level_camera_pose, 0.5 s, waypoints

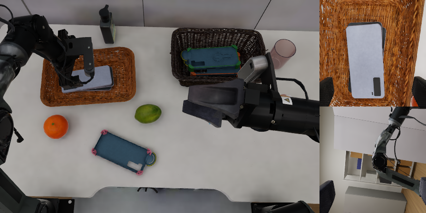R 58 433 171, -99 -2 14, 1 98 18, 99. L -228 749 395, 20 98 9, 15 6 -99, 92. Camera 907, 1 94 35, 100 -1 0
R514608293401498514501598518099 L443687349520598509515506401092

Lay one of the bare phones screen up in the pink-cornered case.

R514608293401498514501598518100 L438683351518598512519508402092
